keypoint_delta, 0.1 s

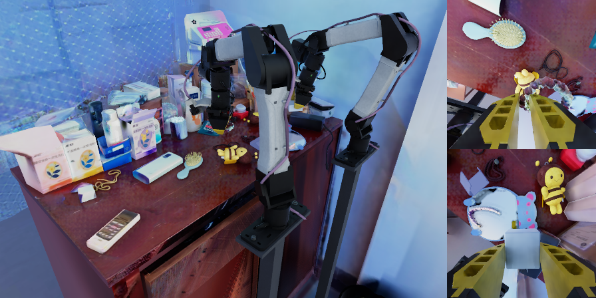R 269 447 1116, -29 96 1, 0 -2 100, 46. L -7 446 895, 1 100 0, 22 0 97, 14. Camera 564, 0 50 87, 100 0 0

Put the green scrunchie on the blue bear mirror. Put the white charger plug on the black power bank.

R529507501500496496488500474 L523499521494500488501500514
